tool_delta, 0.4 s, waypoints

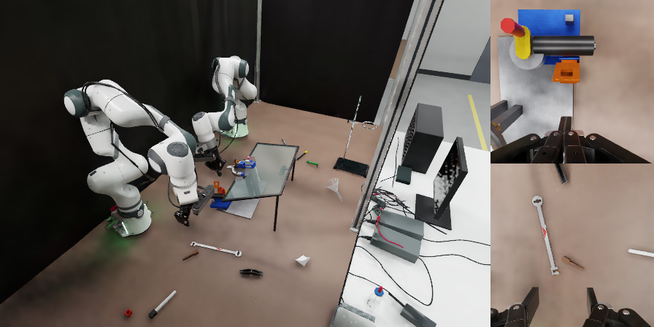R -217 840 765, -1 100 7, -45 6 -89, 57. L -145 972 1217, 25 96 -11, -91 27 31, 1. Camera 1122, 0 60 80, 100 0 0

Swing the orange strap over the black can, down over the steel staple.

R500500500499500499499 L517501541499498502499
